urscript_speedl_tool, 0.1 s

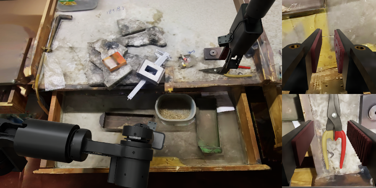R 261 592 409, 0 100 6, 10 -6 99, 47. L 7 723 173, 8 98 19, 97 -4 -25, 18. Camera 656, -4 89 45, 100 4 0

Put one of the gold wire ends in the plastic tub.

speedl(in_tool([0.000, 0.000, 0.000, 0.00, 0.00, 0.00]), a=5) # right
rq_move(111) # right
speedl(in_tool([0.003, 0.006, -0.006, 0.00, 0.00, 0.00]), a=5) # left
rq_move(225) # left
